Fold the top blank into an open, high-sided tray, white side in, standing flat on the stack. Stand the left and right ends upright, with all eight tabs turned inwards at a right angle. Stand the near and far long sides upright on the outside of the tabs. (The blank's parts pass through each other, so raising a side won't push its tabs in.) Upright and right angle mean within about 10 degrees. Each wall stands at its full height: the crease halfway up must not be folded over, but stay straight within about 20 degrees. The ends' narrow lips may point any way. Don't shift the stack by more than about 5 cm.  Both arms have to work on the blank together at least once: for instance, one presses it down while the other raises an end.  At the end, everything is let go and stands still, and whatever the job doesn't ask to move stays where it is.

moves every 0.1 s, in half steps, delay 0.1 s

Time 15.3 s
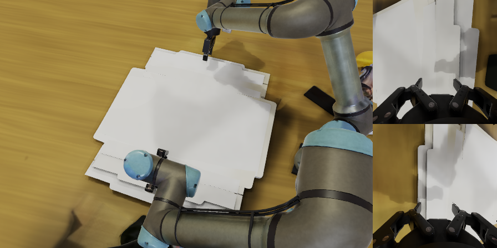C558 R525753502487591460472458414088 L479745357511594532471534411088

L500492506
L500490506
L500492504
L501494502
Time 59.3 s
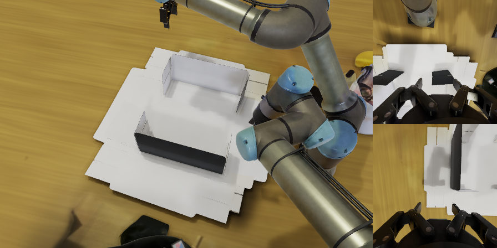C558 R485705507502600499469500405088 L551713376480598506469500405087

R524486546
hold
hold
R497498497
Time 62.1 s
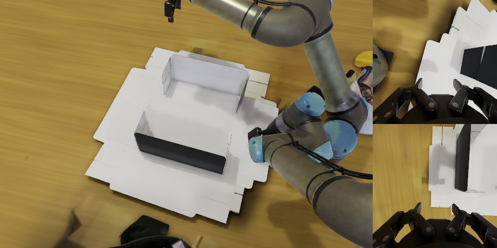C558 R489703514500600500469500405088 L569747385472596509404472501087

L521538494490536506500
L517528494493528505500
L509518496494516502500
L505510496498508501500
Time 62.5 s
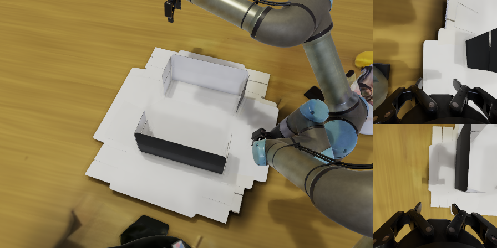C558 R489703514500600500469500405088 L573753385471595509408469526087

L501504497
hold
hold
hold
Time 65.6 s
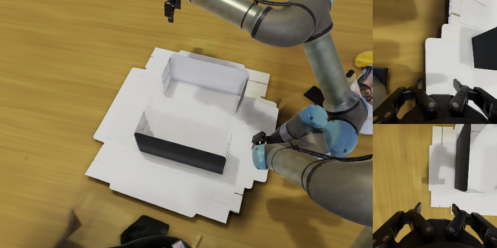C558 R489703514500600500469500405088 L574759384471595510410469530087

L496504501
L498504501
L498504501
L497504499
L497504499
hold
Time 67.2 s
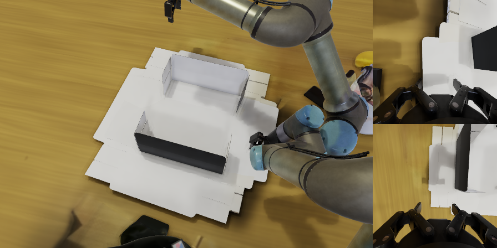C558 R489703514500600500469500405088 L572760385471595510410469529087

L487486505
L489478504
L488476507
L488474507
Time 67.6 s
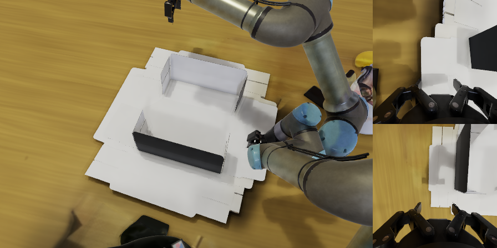C558 R489703514500600500469500405088 L569758385471595509409469529087

L485472506
L485468506
L483468506
L484468508
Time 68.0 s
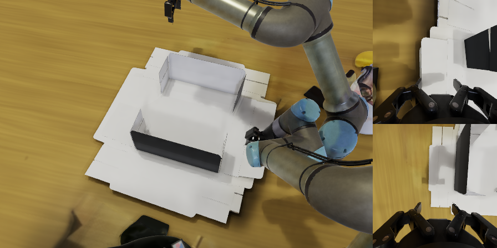C558 R489703514500600500469500405088 L567754386471595509409469529087

L481468507
L479468508
L478468509
L474470510
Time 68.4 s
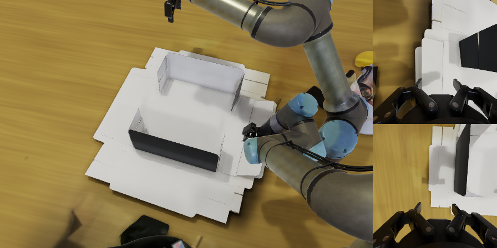C558 R489703514500600500469500405088 L563749387471595509409469529087

L472472511
L483482506500500500493
L496490501500500500493
L506496498500500500494
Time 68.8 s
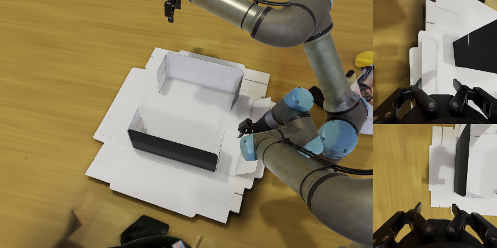C558 R489703514500600500469500405088 L560745388471595509409469529084

L506496500
L506498500
L506498498500500500494
L506498498500500500494
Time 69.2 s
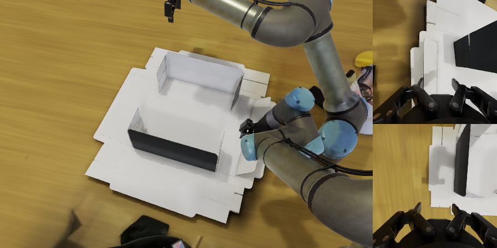C558 R489703514500600500469500405088 L560745388471595509409469529080

L507498497500500500494
L507500497
L506498498501500502460
L504498499501500502460
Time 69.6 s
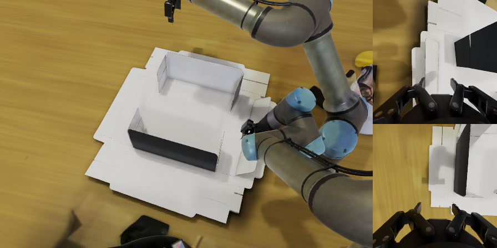C558 R489703514500600500469500405088 L561745388471595509409470529074

L502498499500502500460
L502498499500502500460
L502498499500500500460
L500498500500500500468
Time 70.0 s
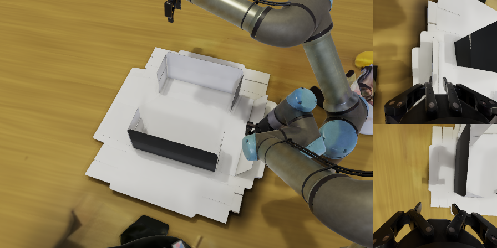C558 R489703514500600500469500405088 L561745388471595509410469530032

L500500500500500500483
hold
hold
hold
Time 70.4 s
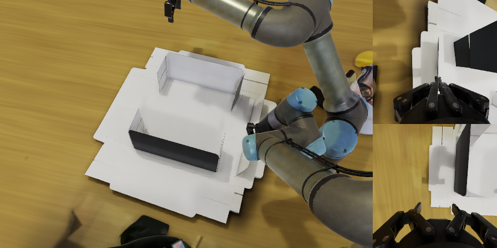C558 R489703514500600500469500405088 L562745388471595509410469529003

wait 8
L498488501499500496497
L496476501497500493497
L489464504496500489497
L485460506498500488497
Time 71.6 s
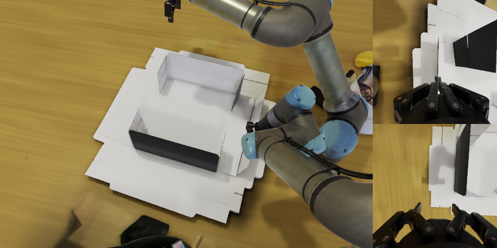C558 R489703514500600500469500405088 L561742388473596508409472530003

L479458508498500488497
L478458509498500488497
L472460511498500488497
L469460510498500488497
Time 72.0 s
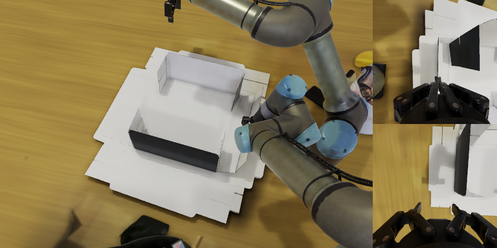C558 R489703514500600500469500405088 L558736389480598506407480531003

L466462511498500488497
L466464511496498489497
L464470512496498489497
L466474511496500489497
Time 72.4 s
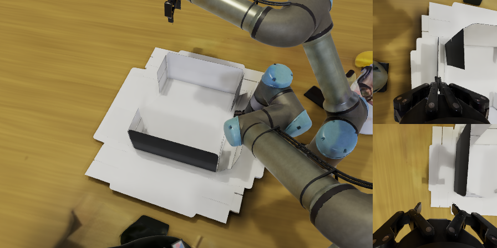C558 R489703514500600500469500405088 L552729391488599504406487531003

L468482510498500490497
L470486512498500490497
L478492509500500494497
L477492507498500494497
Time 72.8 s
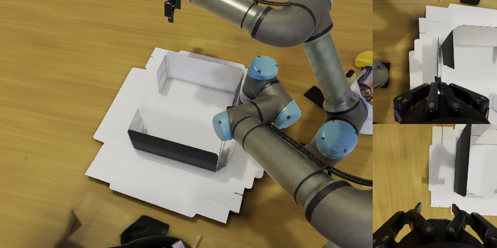C558 R489703514500600500469500405088 L547726393494600502405493531003

L477494507498500494497
L473494508497498493497
L475496508497500493497
L479496506
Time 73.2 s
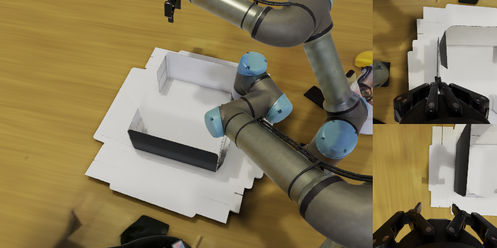C558 R489703514500600500469500405088 L543725394498600500405498531003

L483498506499500496497
L491488504
L494476502
L496462501
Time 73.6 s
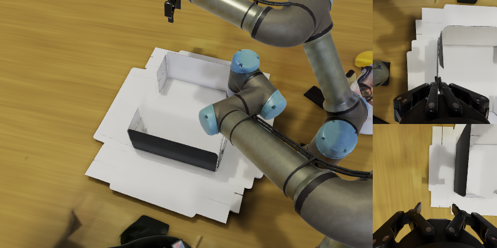C558 R489703514500600500469500405088 L541725395500600499405500531003

L496454501
L494456502
L494460500
L496476501
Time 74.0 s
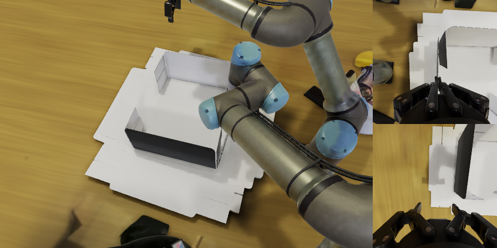C558 R489703514500600500469500405088 L540718395500600499405500531003

L498486501
L500506500
L500516500
L502526499
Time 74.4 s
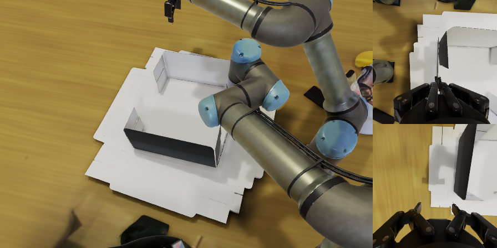C558 R489703514500600500469500405088 L540715395500600499405500531003

L502528499
L502528499
L502526499
L502522499
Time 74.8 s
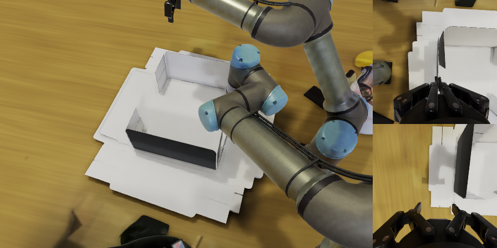C558 R489703514500600500469500405088 L540720395500600500405500531003

L502518499
L500516500
L500514500
L500508500
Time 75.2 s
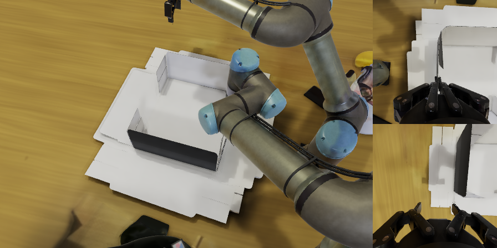C558 R489703514500600500469500405088 L540723395500600500405500531003

L500506500
hold
hold
L502500499500500500516
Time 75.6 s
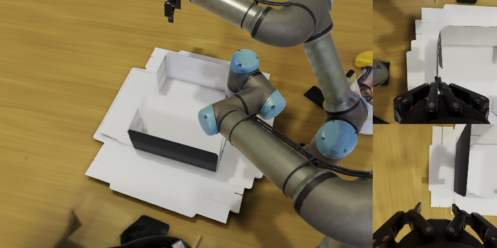C558 R489703514500600500469500405088 L540725395500600500405500531003

L502500499500500500516
L502500499500500500516
L500500500502500499505
hold
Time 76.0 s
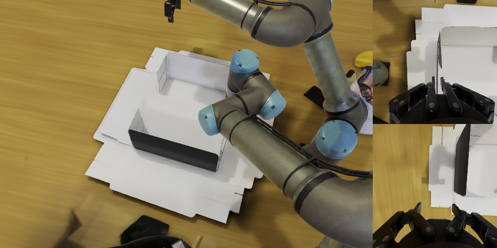C558 R489703514500600500469500405088 L540725395500600500405500531019

hold
hold
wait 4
L500470500
L500442500
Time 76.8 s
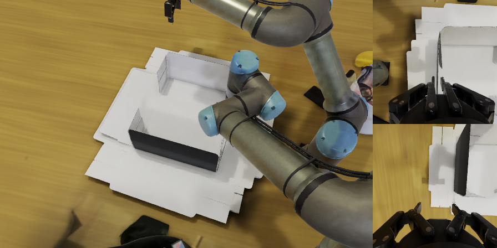C558 R489703514500600500469500405088 L540725395500600500405500531019

L500406500
L500396500
L498426501
L500468500
